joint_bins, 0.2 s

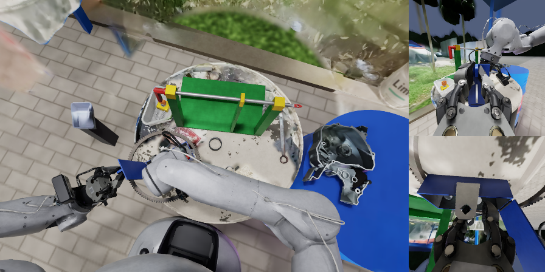R joints -16 -90 0 -90 153 -40 -72, 332 162 51, 22 27 -94, -77 64 0, 26. L joints 70 -15 -6 -105 45 9 88, 250 233 182, 62 -62 49, -71 -70 1, 6. Camera 233 -4 805, 27 8 -96, 28 -96 0

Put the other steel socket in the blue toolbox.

138 128 134 121 131 124 116 54 128 128 128 128 128 128 128 0
